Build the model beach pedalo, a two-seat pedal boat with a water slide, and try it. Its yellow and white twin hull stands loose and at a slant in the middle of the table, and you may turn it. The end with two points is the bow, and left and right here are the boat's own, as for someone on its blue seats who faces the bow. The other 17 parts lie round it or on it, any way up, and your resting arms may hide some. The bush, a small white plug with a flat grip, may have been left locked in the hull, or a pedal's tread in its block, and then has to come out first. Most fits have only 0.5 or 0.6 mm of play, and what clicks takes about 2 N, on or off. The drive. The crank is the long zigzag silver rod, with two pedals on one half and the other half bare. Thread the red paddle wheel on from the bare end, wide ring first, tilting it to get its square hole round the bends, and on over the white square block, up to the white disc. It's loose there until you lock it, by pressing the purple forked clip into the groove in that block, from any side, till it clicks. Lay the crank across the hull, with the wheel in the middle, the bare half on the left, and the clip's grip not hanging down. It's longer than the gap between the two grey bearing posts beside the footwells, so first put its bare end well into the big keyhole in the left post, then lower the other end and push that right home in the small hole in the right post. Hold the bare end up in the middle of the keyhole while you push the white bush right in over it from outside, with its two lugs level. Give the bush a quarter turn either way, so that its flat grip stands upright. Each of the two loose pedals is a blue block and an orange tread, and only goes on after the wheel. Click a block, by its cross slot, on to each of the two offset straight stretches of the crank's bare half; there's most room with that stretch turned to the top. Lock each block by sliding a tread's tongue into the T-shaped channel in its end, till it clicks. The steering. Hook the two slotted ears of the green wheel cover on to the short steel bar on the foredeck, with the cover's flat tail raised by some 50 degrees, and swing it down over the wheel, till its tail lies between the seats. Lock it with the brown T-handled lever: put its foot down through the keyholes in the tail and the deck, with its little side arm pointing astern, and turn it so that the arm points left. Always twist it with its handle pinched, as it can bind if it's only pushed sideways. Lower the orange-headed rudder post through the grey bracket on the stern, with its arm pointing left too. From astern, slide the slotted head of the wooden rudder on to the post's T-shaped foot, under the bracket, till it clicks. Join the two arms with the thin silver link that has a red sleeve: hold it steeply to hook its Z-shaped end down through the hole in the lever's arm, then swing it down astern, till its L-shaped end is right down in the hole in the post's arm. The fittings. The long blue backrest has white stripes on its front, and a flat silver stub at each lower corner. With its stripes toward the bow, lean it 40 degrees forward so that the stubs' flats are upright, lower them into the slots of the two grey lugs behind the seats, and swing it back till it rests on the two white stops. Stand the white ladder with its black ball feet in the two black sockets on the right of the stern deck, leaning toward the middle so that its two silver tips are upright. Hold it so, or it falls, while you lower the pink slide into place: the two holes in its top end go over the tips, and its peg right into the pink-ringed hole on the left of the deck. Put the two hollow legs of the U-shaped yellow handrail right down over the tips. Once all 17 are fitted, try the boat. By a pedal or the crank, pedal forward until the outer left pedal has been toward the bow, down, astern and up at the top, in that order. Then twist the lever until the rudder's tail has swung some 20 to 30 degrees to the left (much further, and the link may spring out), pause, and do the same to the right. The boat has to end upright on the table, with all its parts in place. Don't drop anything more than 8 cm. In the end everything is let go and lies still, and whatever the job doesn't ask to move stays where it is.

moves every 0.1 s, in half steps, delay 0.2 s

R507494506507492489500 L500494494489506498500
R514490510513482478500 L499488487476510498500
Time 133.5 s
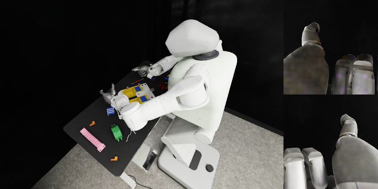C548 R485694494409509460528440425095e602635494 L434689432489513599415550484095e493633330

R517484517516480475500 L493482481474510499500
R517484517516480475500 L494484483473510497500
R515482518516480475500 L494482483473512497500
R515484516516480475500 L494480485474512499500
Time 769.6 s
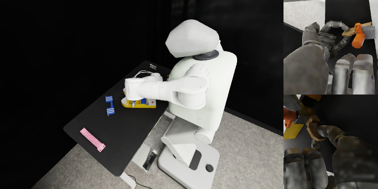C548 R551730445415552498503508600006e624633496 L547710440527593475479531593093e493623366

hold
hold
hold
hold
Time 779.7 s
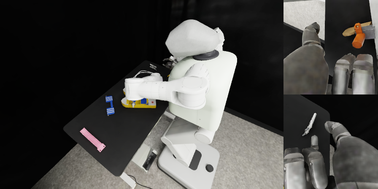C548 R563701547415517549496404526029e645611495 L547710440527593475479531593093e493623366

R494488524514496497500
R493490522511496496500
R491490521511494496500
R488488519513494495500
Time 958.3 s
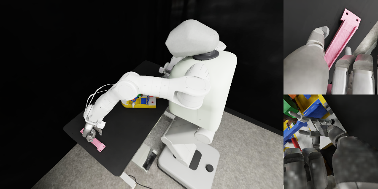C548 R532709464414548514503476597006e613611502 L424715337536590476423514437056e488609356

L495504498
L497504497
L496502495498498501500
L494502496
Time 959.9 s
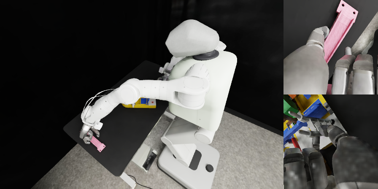C548 R532709464414548514503476597006e613611502 L419718335536589473424512436056e489618356

L504508499500500500488
L505514496500500500488
L505516496499500498495
L505514496
L507514495
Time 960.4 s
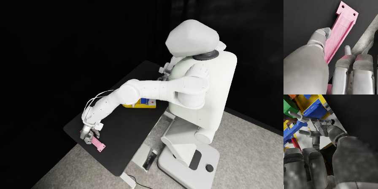C548 R532709464414548514503476597006e613611502 L420719335536589473424512436045e489619356

L503512497
L502510499
L504510499
L503508497
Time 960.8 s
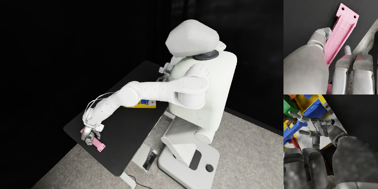C548 R532709464414548514503476597006e613611502 L421722334537589473424512436045e490622355

L501508497
L502508499e506514504
L502506499e505514507
L502506499
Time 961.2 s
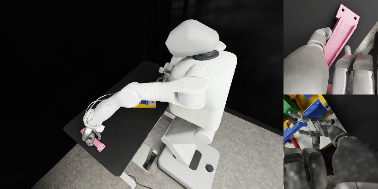C548 R532709464414548514503476597006e613611502 L422724333537589473424512436045e490624355

L502506499
L502506499
L502506499
L503506497
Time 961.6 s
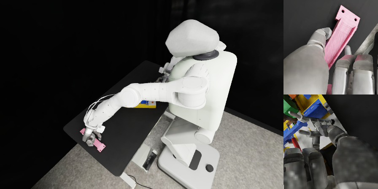C548 R532709464414548514503476597006e613611502 L422725333537589473424512436045e491625356

L501506497
L502506499
L502506499
L501504497
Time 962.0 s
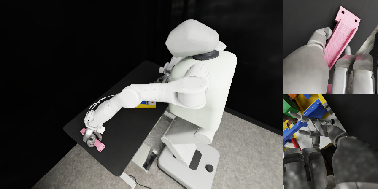C548 R532709464414548514503476597006e613611502 L423726333537589473424512436045e491626355

hold
hold
hold
hold
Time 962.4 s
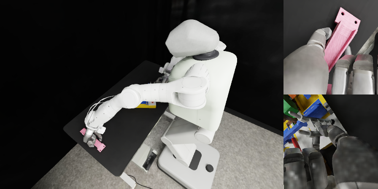C548 R532709464414548514503476597006e613611502 L423727333537589473424512436045e491626355

L500500500500500500475
L500500500500500500475
L500500500500500500487
L500500500500500500487
L500500500500500500487
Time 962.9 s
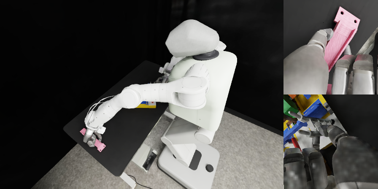C548 R532709464414548514503476597006e613611502 L423727333537589473424512436037e491626355

L500498500
L500494500
L499486503
L499480503
L498476501
L500472500
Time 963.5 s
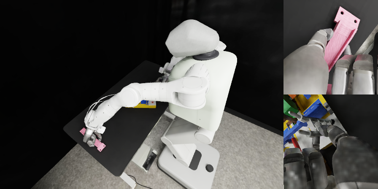C548 R532709464414548514503476597006e613611502 L423724333537589473424512436037e490623357

L499482503
L499494503
hold
hold
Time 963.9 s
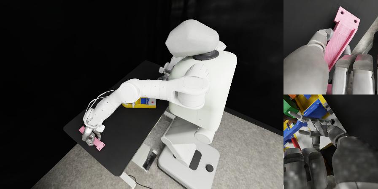C548 R532709464414548514503476597006e613611502 L423721333537589473424512436037e490619358

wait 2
L501488502
L501476502
L498470505
L500470504
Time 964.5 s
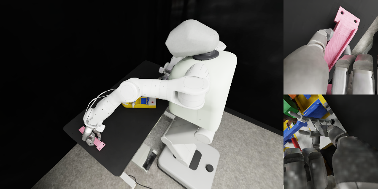C548 R532709464414548514503476597006e613611502 L423719333537589473424512436037e490616359

L500472504
L499472503
L499472503502500499490
L499474503
